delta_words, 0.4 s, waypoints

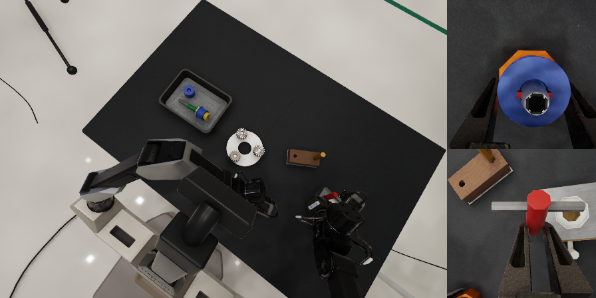R 309 702 0, 38 75 54, 72 12 -68, 15. L 99 837 -15, 43 88 -18, -41 1 -91, 50. Camera 855, 0 98 22, 100 0 0

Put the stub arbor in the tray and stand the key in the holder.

R right 0 close 15 L right 5 up 17 near 1 tipright 1 close 41
